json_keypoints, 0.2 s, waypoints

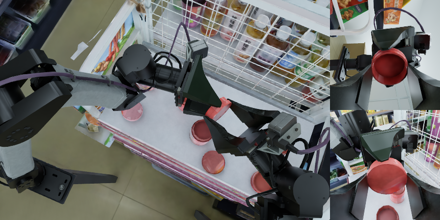R 289 -89 231, 50 85 17, 87 -49 -10, 60. L 297 -73 227, 4 -99 11, 9 12 99, 56. Camera 114 -30 732, 26 10 -96, 36 -93 0
{"right": {"points": [228.8, -190.4, 211.1, 254.4, -68.9, 235.3, 323.5, -108.1, 227.4]}, "left": {"points": [292.5, 45.7, 213.9, 300.2, -69.1, 265.1, 293.5, -77.9, 189.8]}}

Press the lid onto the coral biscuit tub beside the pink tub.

{"right": {"points": [228.7, -190.3, 211.2, 271.7, -78.7, 233.3, 305.9, -98.1, 229.4]}, "left": {"points": [292.4, 45.6, 213.8, 298.5, -71.5, 244.9, 295.4, -75.6, 209.8]}}
